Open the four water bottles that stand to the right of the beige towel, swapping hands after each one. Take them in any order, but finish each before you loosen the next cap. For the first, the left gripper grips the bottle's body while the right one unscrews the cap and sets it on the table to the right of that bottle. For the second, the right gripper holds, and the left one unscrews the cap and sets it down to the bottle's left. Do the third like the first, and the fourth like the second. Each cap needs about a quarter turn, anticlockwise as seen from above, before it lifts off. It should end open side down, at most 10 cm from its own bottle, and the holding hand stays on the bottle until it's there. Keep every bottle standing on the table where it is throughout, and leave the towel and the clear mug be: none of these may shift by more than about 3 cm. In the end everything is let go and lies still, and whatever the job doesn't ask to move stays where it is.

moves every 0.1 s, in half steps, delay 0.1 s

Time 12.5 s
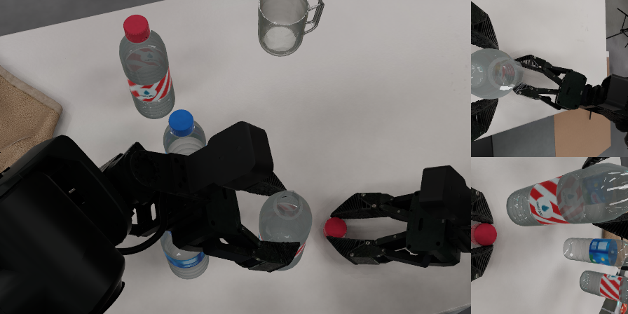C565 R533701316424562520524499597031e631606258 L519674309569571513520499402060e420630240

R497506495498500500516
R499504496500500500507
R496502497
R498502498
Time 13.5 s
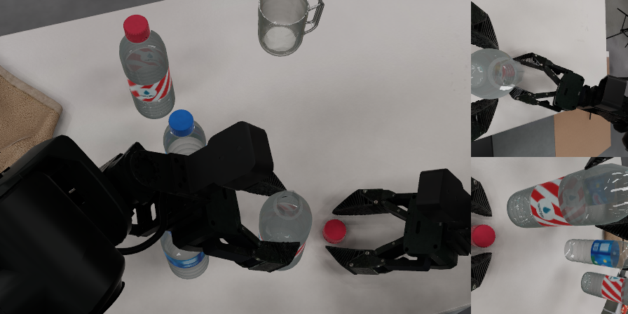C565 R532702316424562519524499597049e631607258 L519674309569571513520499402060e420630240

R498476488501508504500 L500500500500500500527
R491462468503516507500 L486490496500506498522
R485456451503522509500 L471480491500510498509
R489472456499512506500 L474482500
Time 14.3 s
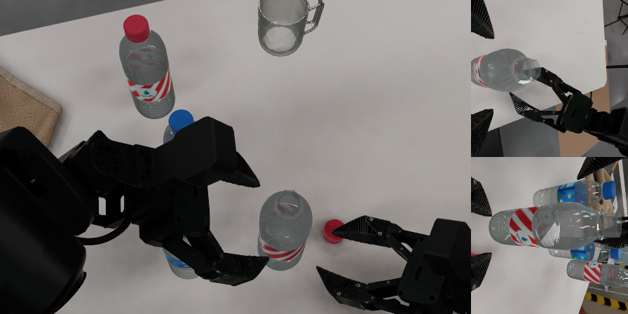C565 R528692305426555539546498589049e636600254 L511670307572570506510498401086e414626238

R470484445502520511500 L458470499502514498500
R464486446502522511500 L458468499502516498500
R457484455504522511500 L458468499503516496500
R450484458504522511500 L460470500501514496500
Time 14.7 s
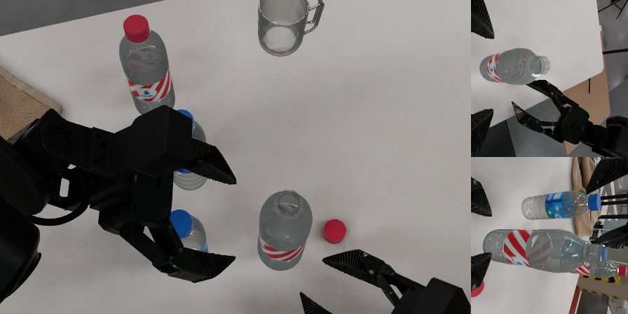C565 R522688296431548554560498580049e635606249 L503665305573568498499498400086e409621237

R446486467504522511500 L458472499501516496492
R442488473504522511500 L459470502503516496492
R440488482505522509511 L459474504501516496486
R437488490505520509511 L461474502501518496490
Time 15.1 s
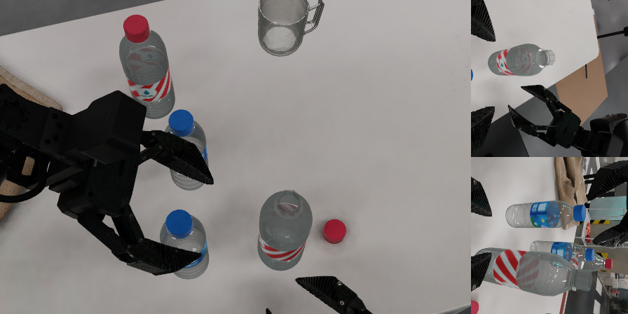C565 R512686290438541567573498569050e629619242 L495660304574566489486498401080e406618236

R439488501507520509516e443574451 L460478508501516496487
R440490507507520509511e437572452 L462480510501516496491
R445492516505520509515 L466486513501516496490
R448490522505518507510 L472488514503516496494
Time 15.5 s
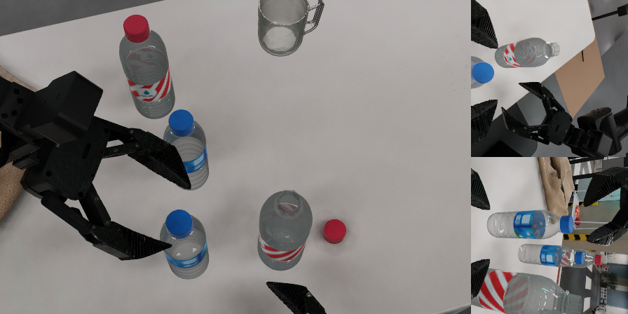C565 R501684290446534577582499558067e618634234 L487658304574564478474498404066e406616239

R465492517505510505507 L482492511503510496500
R472494514503508505500 L486494510500506498500
R477498519504508503500 L487494508500508498500e503484517
R475494518504508503500 L488494510500508498500e501480518
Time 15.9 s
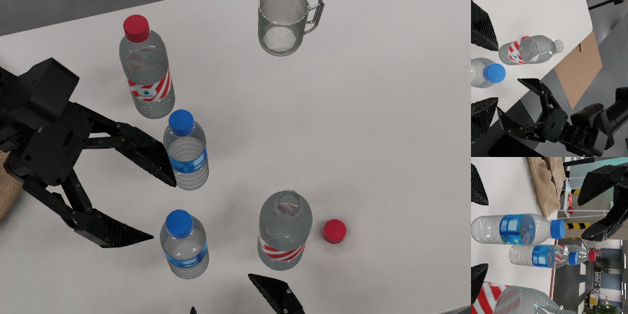C565 R494683294452530582586500551075e608641231 L482657305573563473467498406062e407616241

R481496515504506501500 L489498508500508500500
R486496510502504502500 L493496505
R490496511502504502500 L497494504502504498500
R490496513 L495494503
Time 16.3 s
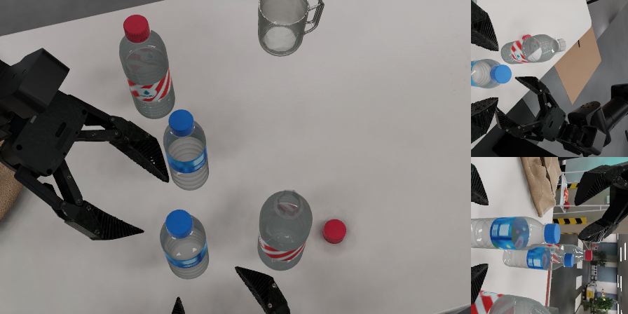C565 R490683296455529584588500547075e603644231 L480658306572562470463498407062e408613244

R490496515504504501500 L495496505500506498500e500480514
R490496515504506501500 L495496507500506498500e501476518
R492496513 L495498507
R495496507 L500496502
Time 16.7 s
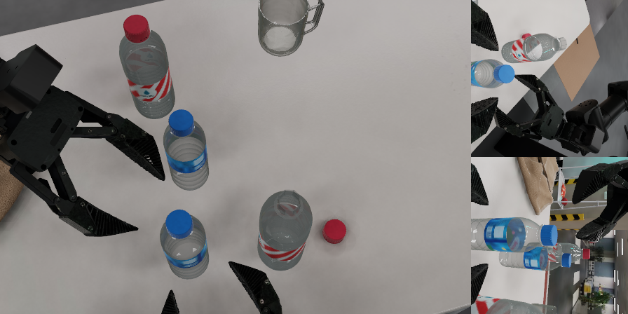C565 R488682298457527586589500545075e600646230 L479658307572562468460498408062e408611246

R501498506 L502494500
R501500504 L504494501
R501500504 L504494501
R501498504 L502494500
R501496504 L502494500
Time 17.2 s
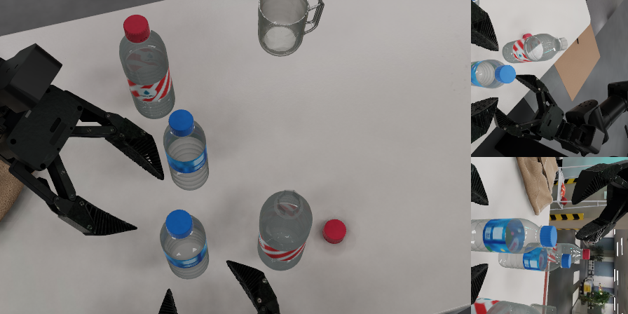C565 R488682298457527586590500545075e599646230 L479658307572562468460498408062e408611246

R501498504 L502496500
hold
hold
hold
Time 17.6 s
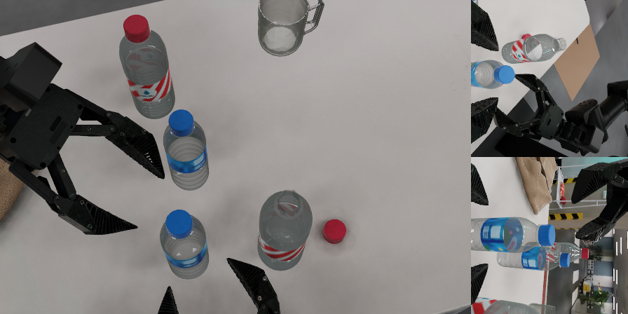C565 R488682299457527586590500544075e599646231 L479657307572562468460499408062e408611246

hold
R494504513 L511508496
R485508528 L520516491
R482508536 L522524487
R485508532 L520524487
R488506526 L518520489
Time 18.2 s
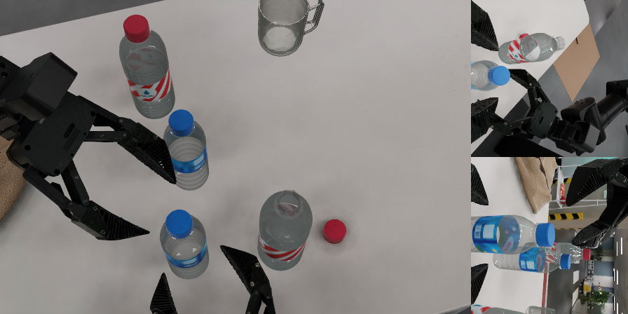C565 R486683304457527586590500544075e597647233 L482659306572562468460500408062e409611246

R492504515 L509514491e498492502
R492502513 L507512493498500500489e495488503
R492504511 L503510496500500502489
R494504515 L503512496500500502492
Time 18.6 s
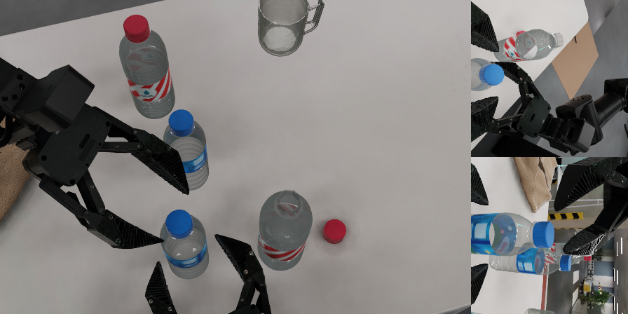C565 R484684307457527586590500544075e594648234 L485661305572561468459499409057e409611246

R492506513 L505512497
R494502509 L503508496
R495502507 L505508495500500500495
R494504509 L505512495498498500495
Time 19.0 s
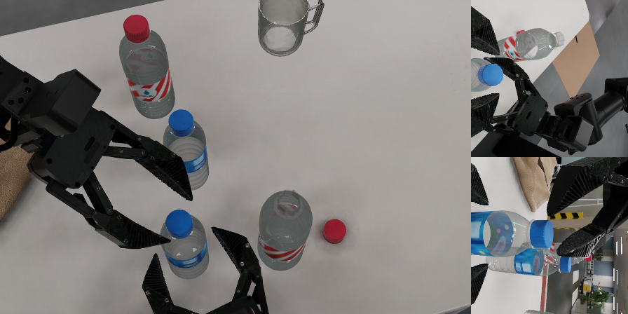C565 R483685309457526587590500544075e593648235 L486662304572562468459500409051e409611246

R495502507500500500468 L503512494498498502469
R495500503500500500468 L501508496498500502471
R498500500500500500475 L498506498500500500479
R500502500500500500490 L498506500500500500491
